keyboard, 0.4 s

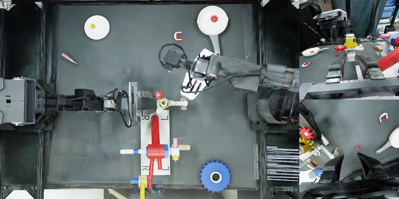R 134 702 106, -8 100 2, 50 2 86, 45. L 31 727 29, 100 -1 0, 0 0 -100, 28. Camera 832, -1 100 6, 100 1 0

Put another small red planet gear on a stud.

R> d35 f50 w15 k1 q9 l4 L> x28
